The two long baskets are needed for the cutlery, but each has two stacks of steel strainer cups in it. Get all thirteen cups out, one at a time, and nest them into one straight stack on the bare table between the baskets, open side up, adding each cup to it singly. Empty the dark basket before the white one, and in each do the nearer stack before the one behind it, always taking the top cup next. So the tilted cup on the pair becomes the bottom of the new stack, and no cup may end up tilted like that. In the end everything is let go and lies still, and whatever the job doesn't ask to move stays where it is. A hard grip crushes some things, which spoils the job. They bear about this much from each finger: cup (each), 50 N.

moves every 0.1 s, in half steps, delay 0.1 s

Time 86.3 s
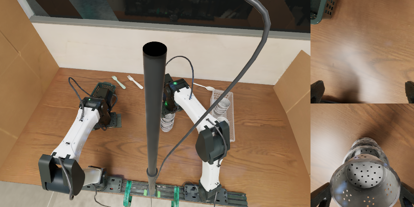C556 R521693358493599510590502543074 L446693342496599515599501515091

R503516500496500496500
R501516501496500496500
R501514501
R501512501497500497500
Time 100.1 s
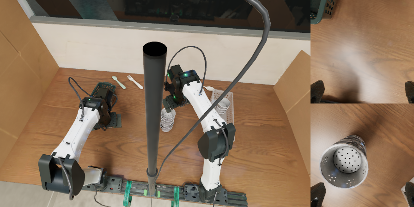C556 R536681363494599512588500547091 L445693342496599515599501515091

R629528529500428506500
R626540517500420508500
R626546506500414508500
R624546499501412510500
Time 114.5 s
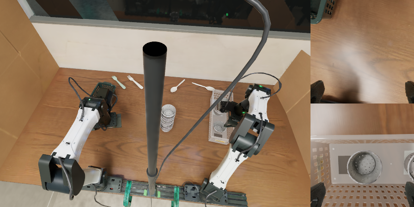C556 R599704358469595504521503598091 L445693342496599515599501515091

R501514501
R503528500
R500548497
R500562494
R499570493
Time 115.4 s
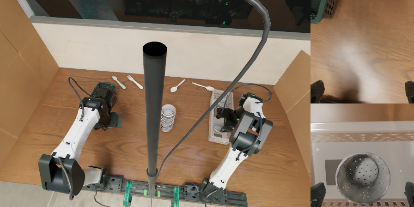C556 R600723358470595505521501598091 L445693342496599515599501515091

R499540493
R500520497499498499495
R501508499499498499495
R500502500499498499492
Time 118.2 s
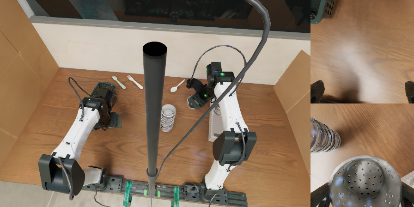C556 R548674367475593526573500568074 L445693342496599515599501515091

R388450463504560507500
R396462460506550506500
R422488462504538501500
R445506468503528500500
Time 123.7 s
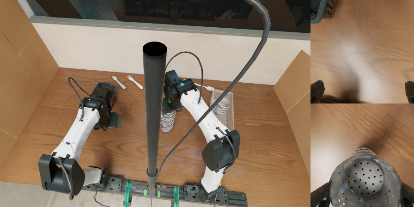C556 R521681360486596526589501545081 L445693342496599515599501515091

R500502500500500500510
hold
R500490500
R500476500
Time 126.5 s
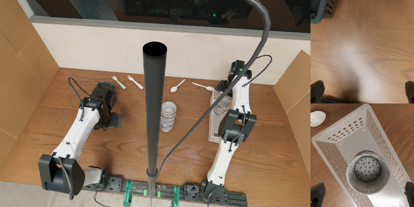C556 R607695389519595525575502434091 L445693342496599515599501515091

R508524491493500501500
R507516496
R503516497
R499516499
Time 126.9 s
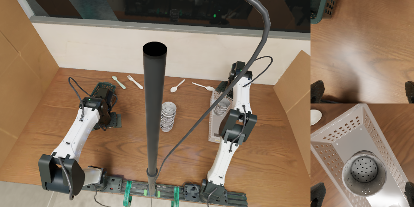C556 R608696389519595524575502434091 L445693342496599515599501515091

R499516499
R499512499
R499508499
hold
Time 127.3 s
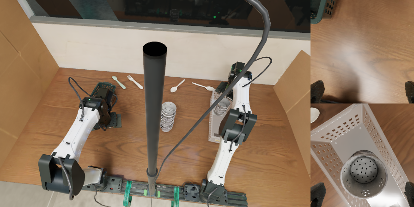C556 R608698389519596522575501434091 L445693342496599515599501515091

hold
hold
R496514499
R493528499
R492544500500502500500
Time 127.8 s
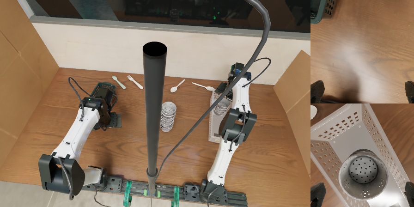C556 R608702388518596520575500434091 L445693342496599515599501515091

R492544503500502500500
R494528503
R497516506
R497504506
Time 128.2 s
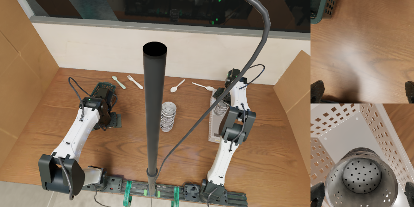C556 R607711387517597518575499434091 L445693342496599515599501515091

R497494506504502499500
R497486509506502497500
R497484509507502499500
R497484509507502499500
R497484509506502497500
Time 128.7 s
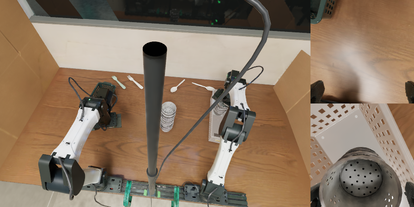C556 R607712387517597518575499433091 L445693342496599515599501515091

R497484506506502497500
R497484506506502497500
R499486504
R500484503
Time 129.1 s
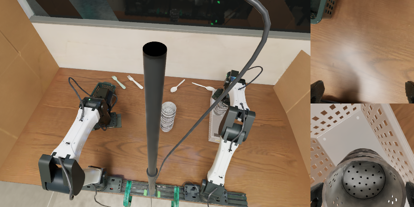C556 R607712387518597518574499433091 L445693342496599515599501515091

R501484501
R501484501
R501486501
R500492500
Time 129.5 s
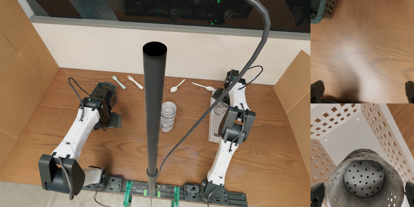C556 R607710388519596520574500433091 L445693342496599515599501515091

hold
hold
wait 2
R500502500499500501495
R500502500499500501495
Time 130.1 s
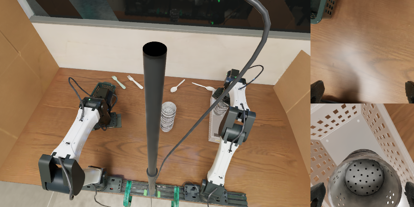C556 R607710388519596520574500433090 L445693342496599515599501515091

R500502500500500500492
R500502500500500500492
R500502500499500501492
R500502500499500501492
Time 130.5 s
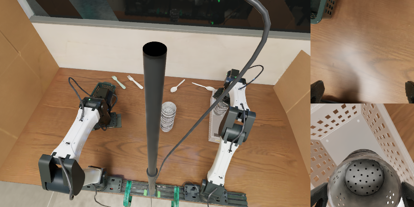C556 R607710388519596520574500433078 L445693342496599515599501515091

R501502501500500500492
R501502501500500500492
R500502500500500500495
R503478508503500500495
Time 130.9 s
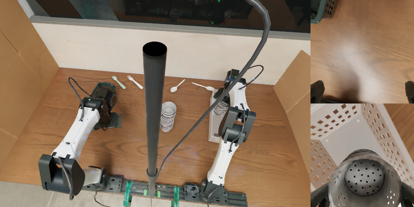C556 R607710388519596520574500433074 L445693342496599515599501515091

R506456514507500499506
R500422520508498497500
R492406514506498500500
R448406507506484500500
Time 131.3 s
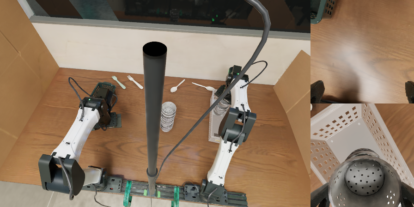C556 R607697388519596521574500433074 L445693342496599515599501515091

R405422502504470499500
R364436484501450499500
R350416473507438499500
R353408456511428500500
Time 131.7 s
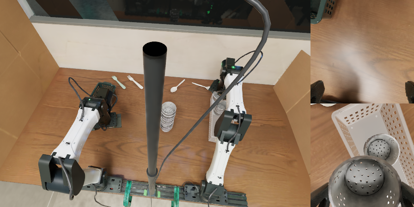C556 R588687386515596525586500449074 L445693342496599515599501515091

R358418447510422501500
R364432442507418501500
R364440439504414501500
R367442433504414501500
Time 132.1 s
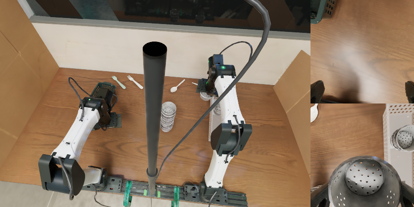C556 R566673378505594535599501486074 L445693342496599515599501515091

R369442427504414501500
R369448430504420501500
R369456433504426501500
R368476443504442501500
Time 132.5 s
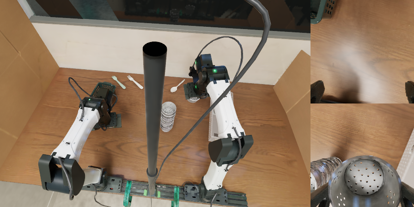C556 R545664367491593535596500527074 L445693342496599515599501515091

R371484451504456504500
R396508460500474503500
R422532468494488500500
R453542479492498500500
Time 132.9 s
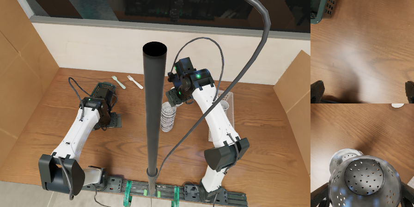C556 R527663360484593534589499545074 L445693342496599515599501515091

R472538489493504499500
R489524497496504499500
R496514499
R499510501
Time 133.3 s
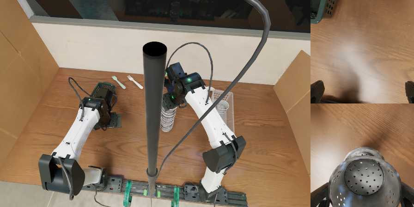C556 R522667358484594530589501546074 L445693342496599515599501515091

R499510501
R499508501
R499508501
R499508501
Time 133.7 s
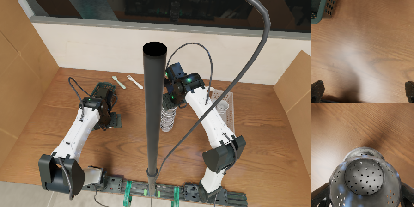C556 R522668358484594530589501545074 L445693342496599515599501515091

R499504501
hold
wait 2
R499506501
R499512504497500500500
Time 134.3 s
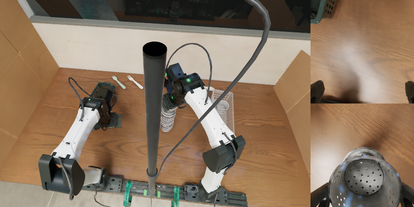C556 R522668358484594530589501545074 L445693342496599515599501515091

R499516504496500499500
R499518504494500497500
R497524506491502497500
R496528507491500497500
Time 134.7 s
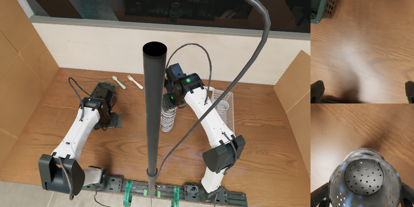C556 R522669358484594530589501545074 L445693342496599515599501515091

R496530507491500497500
R496528507491500497500
R497528506491500497500
R496532507490500496500
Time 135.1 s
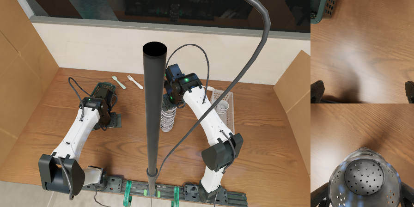C556 R521671359485595528589501545074 L445693342496599515599501515091

R496532507490500496500
R496530507491500497500
R497528506491500497500
R497528506491500497500
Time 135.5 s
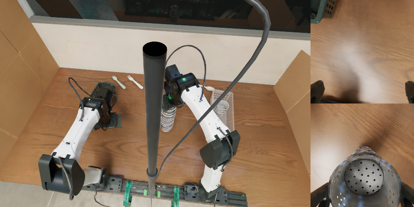C556 R521674360486596525589501545074 L445693342496599515599501515091

R497530506491500497500
R497532506490500496500
R497532506490500496500
R499536507490500496500
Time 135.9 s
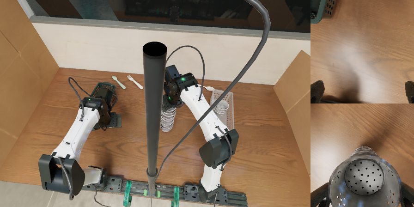C556 R521675360487596524589501545074 L445693342496599515599501515091

R500500500500500500500
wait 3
R500502500500500500518
R500502500500500500518
R500502500500500500510
hold
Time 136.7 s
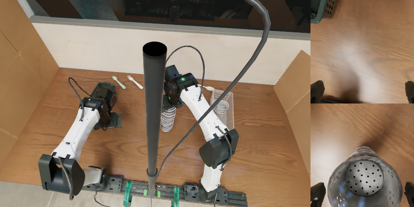C556 R521676360487596524589501545091 L445693342496599515599501515091

R500488500
R500476500
R504446504
R506422511
R544438535504518501500
